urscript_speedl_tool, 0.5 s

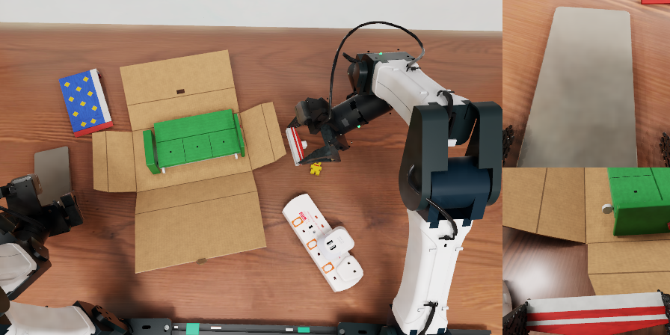R 97 661 335, -78 60 -19, -24 -1 97, 83. L -435 722 226, -20 64 75, 96 -2 27, 96. Camera 750, -1 92 39, 100 1 0

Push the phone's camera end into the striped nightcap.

speedl(in_tool([0.000, 0.000, 0.000, 0.00, 0.00, 0.00]), a=5) # right
rq_move(86) # right
speedl(in_tool([0.001, -0.002, -0.001, 0.00, 0.00, 0.00]), a=5) # left
rq_move(16) # left
